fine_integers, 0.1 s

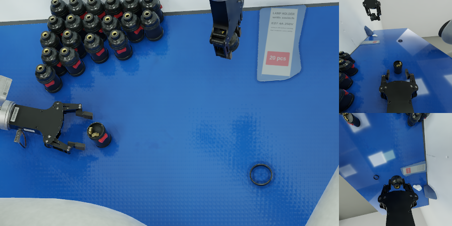R 465 -121 185, 0 0 -100, 96 -28 0, 39. L 367 176 34, -6 -95 -31, -100 7 0, 58. Camera 5 -202 861, 42 22 -88, 10 -98 -19
46527,-12138,18459,25128,18852,16,3886,36721,17600,3433,13798,-14699,10013,5842

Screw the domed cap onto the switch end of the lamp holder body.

46519,-12151,18441,25108,18883,21,0,36445,16811,2763,13812,-14703,9953,5766
